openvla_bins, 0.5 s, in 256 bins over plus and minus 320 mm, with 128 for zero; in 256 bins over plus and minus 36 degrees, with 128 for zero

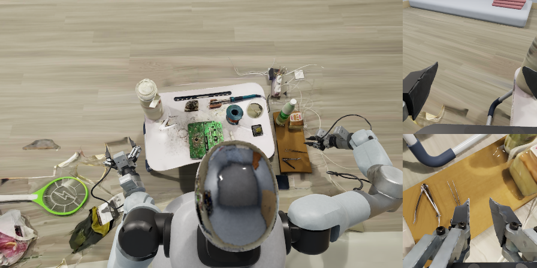R 535 36 1439, -49 2 87, 47 -83 29, 23. L -336 32 1132, -42 -73 54, 90 -41 13, 92. Camera 1513, -1 -33 -94

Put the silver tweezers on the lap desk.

136 149 139 112 149 57 61 128 128 128 128 128 128 255
